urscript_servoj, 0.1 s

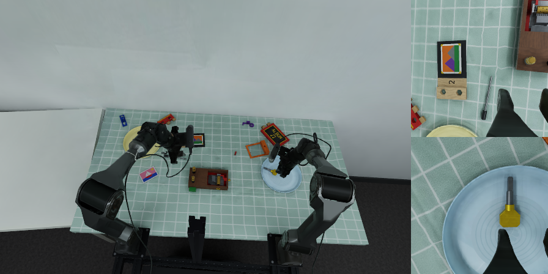R joints -8 101 -58 15 47 -86, 321 -299 65, 10 17 -98, 90 -43 2, 37. L joints -20 88 -68 -17 55 73, 314 125 183, 22 -33 -92, -97 -7 -21, 36. Camera -141 30 1025, 53 1 -85, 6 -100 3
servoj([-0.1326, 1.7586, -1.0069, 0.2560, 0.8259, -1.4994]) # right
rq_move(160) # right
servoj([-0.3483, 1.5331, -1.1894, -0.2905, 0.9670, 1.2705]) # left
rq_move(164) # left

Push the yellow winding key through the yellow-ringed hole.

servoj([-0.1397, 1.7587, -0.9877, 0.2579, 0.8171, -1.5114]) # right
rq_move(158) # right
rq_move(165) # left
